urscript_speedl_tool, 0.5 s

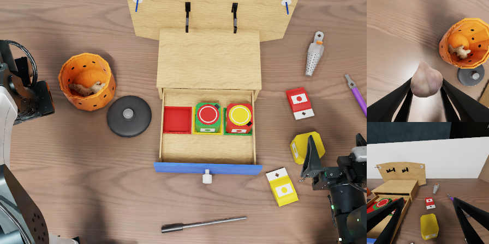R 281 721 229, -4 7 100, 100 3 4, 91. L -338 788 333, -10 95 30, 95 0 30, 45. Camera 915, -2 94 35, 100 2 0

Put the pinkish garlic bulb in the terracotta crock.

speedl(in_tool([0.000, 0.000, 0.000, 0.00, 0.00, 0.00]), a=5) # right
rq_move(0) # right
speedl(in_tool([0.115, 0.153, 0.029, -0.11, -0.19, 0.38]), a=5) # left
rq_move(146) # left
